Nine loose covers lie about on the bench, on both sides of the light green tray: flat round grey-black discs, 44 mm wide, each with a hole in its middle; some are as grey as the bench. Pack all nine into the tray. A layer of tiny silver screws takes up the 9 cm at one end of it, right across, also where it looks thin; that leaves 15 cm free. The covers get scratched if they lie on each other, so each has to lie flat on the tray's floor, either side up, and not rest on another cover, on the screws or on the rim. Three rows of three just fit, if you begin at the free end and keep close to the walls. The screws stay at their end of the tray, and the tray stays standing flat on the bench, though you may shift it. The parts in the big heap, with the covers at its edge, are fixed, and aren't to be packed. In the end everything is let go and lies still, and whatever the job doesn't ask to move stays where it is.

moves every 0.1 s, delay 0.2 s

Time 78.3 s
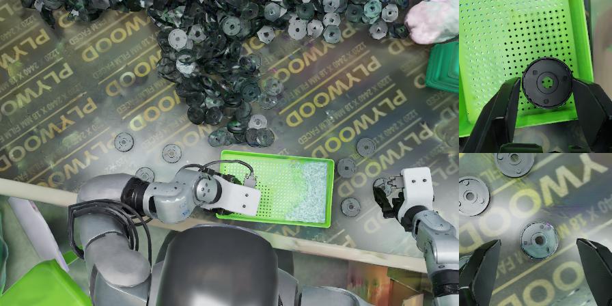C584 R591709255496587549600501506061e583639199 L511706248547587487474500403042e449670249

R501520497 L498519500
R501520497 L498519500
R501516496 L499515499
R500511497 L499512499
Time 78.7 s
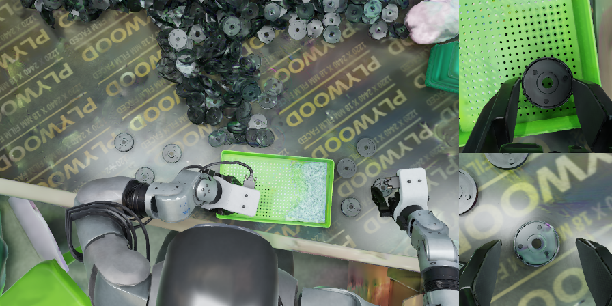C584 R592715255497587549600501506060e582644200 L511710248547587486474499404042e448671248

R500508498 L499510500
R499506499 L498509499
R499505499 L498508499
R498504498499500500468 L497505498
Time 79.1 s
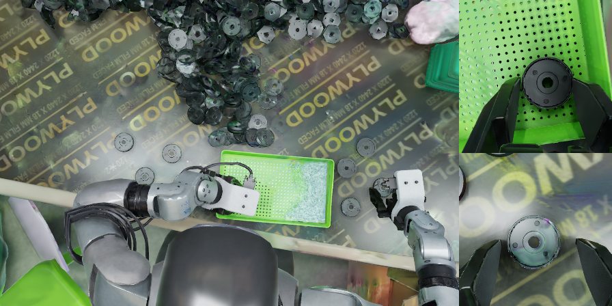C584 R593719254497587549600500506060e581647200 L511714248548587487473500404042e448671247

R498504498499500500468 L496502497
R497504497498500501480 L496501497500500500514
R496504496498499501486 L497501497500500500509
R497504496498500501486 L498502499500500501505
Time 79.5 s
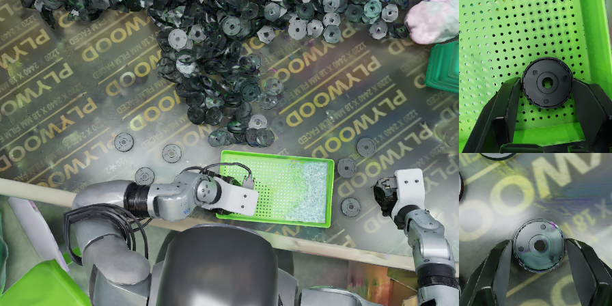C584 R593719255498587550600499506043e581647200 L510715247547587487474500404043e447671246

R498504496499500500486
R498504496
R498504496
R497504496
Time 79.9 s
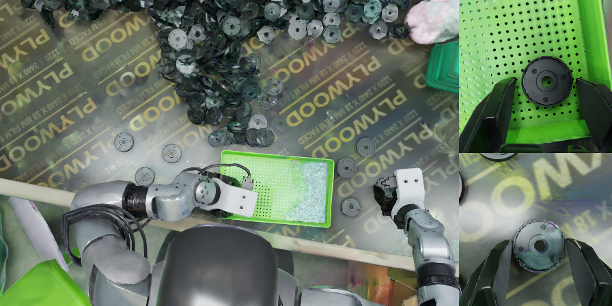C584 R593719255497587550600499506043e581648201 L510715247548587487474500404051e447671246

R497504496
R492497496498499501490 L500493499
R487489496498498501490 L500485500
R469477499499497501490 L499474501
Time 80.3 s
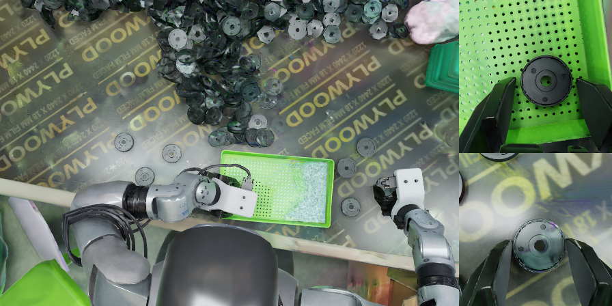C584 R593719255498587550600499507043e581647200 L510715247547587487473500404051e447671246

R457467508502496501490 L498468500
R458471511503494501490 L493478502499499499500
R470479510502495502490 L488490504499497499500
R481486507502496501490 L484498507499496499500
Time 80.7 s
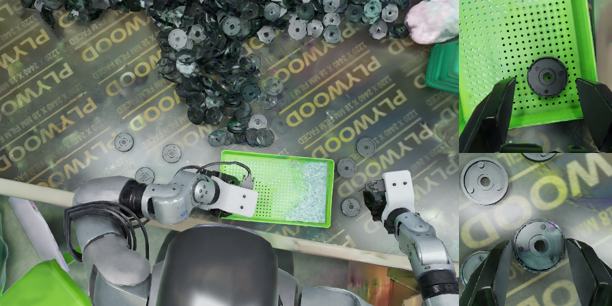C584 R584712253495588547599500511043e582641198 L509707248547587488474501404051e447670248

R484488504501496500490 L487498507499497497500e479488495
R483491503501495500490 L488498507500498497504e480486495
R483493504501495500490 L488500507499497497500
R482495503501495500490 L489500507499497497500
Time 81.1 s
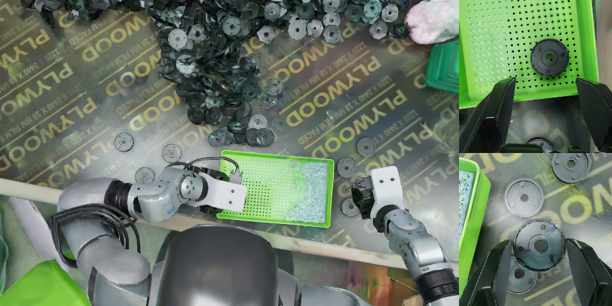C584 R576708255492588547599500516043e583637199 L504706250548587489478500403051e442667247

R482497503501495500490 L487500508500496498506
R481499501500495500490 L487500508500497498506
R481500501499496501490 L487500509500497498500
R480501500499496501490 L486500510500497498500
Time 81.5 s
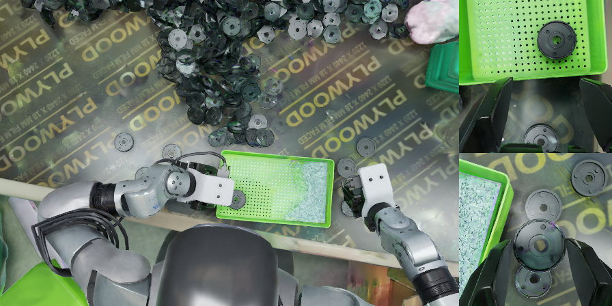C584 R572706256490587548598500521043e583637200 L500706252550586491481500402056e436663244

R480502499499496501490 L486500510500496498500
R480502498499495501490 L486501510500496498500
R480501498499495501490 L486500510500496498500
R481501498499495500490 L486500509500497498500
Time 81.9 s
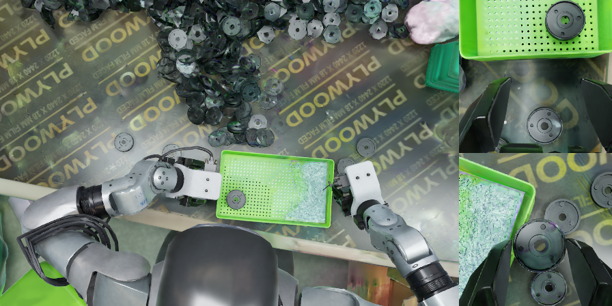C584 R565706257488587547596499527043e583639201 L494707255551586493485500401059e431660240

R481501498499496501490 L486500509500497498500
R481502498499496501490 L486500509500497498500
R480502498499495501490 L486501510500496498500
R479501499499495500490 L485501510500496498500
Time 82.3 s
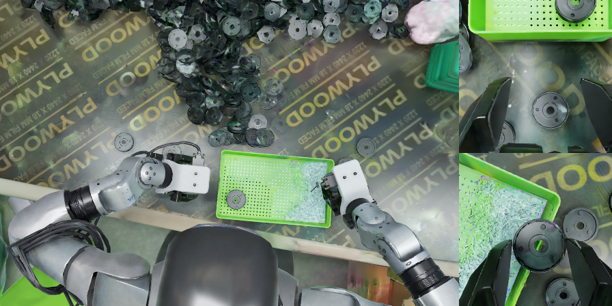C584 R559706257485587547595499532043e583641203 L489708258553585494489500401059e428657237

R480501498499495500490 L485500510500496498500
R480502497499495501490 L484500510501496498500
R480502497499495501490 L485500510501496498500
R481501498499495501490 L485500510500496498500
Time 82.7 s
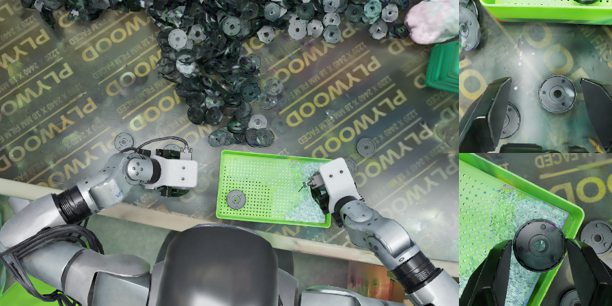C584 R553706258483587546593499536043e583644205 L484709261554584496493500400059e426654234

R480501498499495500490 L485499510500496498500
R480501497499495500490 L484500510500496499500
R479501497499494501490 L484500511500496499500
R480501497498494501490 L484500511500496499500
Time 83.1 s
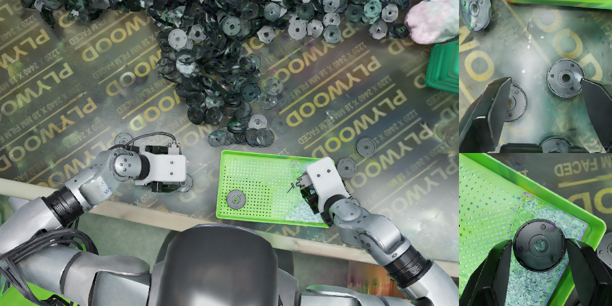C584 R549706259481587545591499540043e582647207 L480710263556583498496500400059e425653233

R480501498499494500490 L483500510500495498500
R480501497499494500490 L482500510501495498500
R480501496499494500490 L483500511501495498500
R481500497499495501490 L484499512501496499500
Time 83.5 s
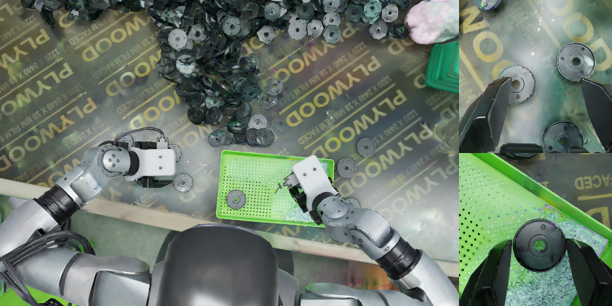C584 R542706259478587544589499546043e581652211 L474711266557582500500500400059e424652231

R480500497499495501490 L483499511500496499500
R480500498499495500490 L483500510500496499500
R479500498499494500490 L482500511500495499500
R480501497499494500490 L482500511501495499500
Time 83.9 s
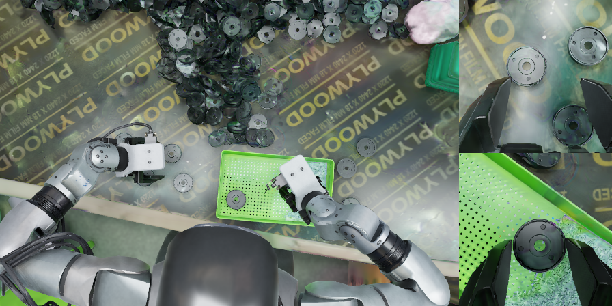C584 R536706260476587543586499550043e579656215 L469712268558581502504500400059e424651231

R481501497499494500490 L483499511501495498500
R480501498499494501490 L483499510501495498500
R480500498499494500490 L483499511500495498500
R482500498499494500490 L484499511500496498500
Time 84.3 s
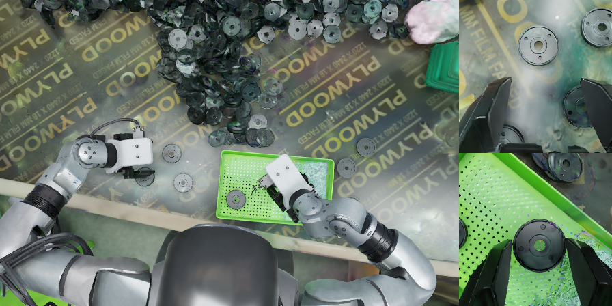C584 R530706260474587542583499555043e576660219 L464712271558581505508500400059e424651230

R482500497499495500490 L485499511501496498500
R483501497499496500490 L484498511501496499500
R482500498499496501490 L485498511501497499500
R484500498499497501490 L486498510501497499500e502507500
